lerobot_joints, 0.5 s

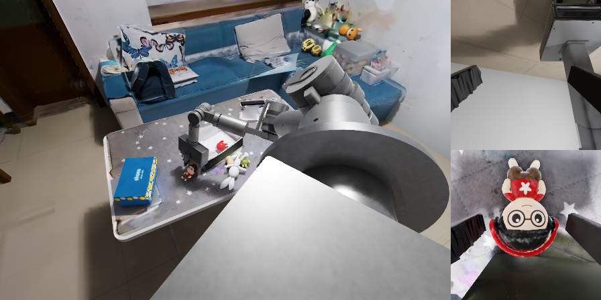R joints 129 -46 -115 -60 54 89 -73, 581 -468 36, 2 21 -98, 100 -8 0, 89. L joints 9 77 -138 13 42 119 -16, 542 450 161, -73 0 -68, 0 -100 0, 96. Torso joints 144. Base. Head -52 48. Camera 40 -49 918, 41 -53 -75, -80 -60 -1
{"right_j1.pos": 128.9, "right_j2.pos": -45.9, "right_j3.pos": -115.2, "right_j4.pos": -59.7, "right_j5.pos": 53.7, "right_j6.pos": 88.6, "right_j7.pos": -73.1, "right_grip.pos": 92, "left_j1.pos": 9.3, "left_j2.pos": 76.6, "left_j3.pos": -137.5, "left_j4.pos": 12.6, "left_j5.pos": 42.3, "left_j6.pos": 119.2, "left_j7.pos": -16.5, "left_grip.pos": 100, "t1.pos": 143.7, "forward.pos": 0.0, "left.pos": 0.0, "turn_left.pos": 0.0, "pan.pos": -52.5, "tilt.pos": 48.1}

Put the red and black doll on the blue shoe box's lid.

{"right_j1.pos": 128.6, "right_j2.pos": -46.1, "right_j3.pos": -115.3, "right_j4.pos": -59.2, "right_j5.pos": 53.6, "right_j6.pos": 88.0, "right_j7.pos": -73.3, "right_grip.pos": 92, "left_j1.pos": 9.3, "left_j2.pos": 76.6, "left_j3.pos": -137.5, "left_j4.pos": 12.6, "left_j5.pos": 42.3, "left_j6.pos": 119.2, "left_j7.pos": -16.5, "left_grip.pos": 100, "t1.pos": 143.7, "forward.pos": 0.0, "left.pos": 0.0, "turn_left.pos": 0.0, "pan.pos": -52.4, "tilt.pos": 48.1}
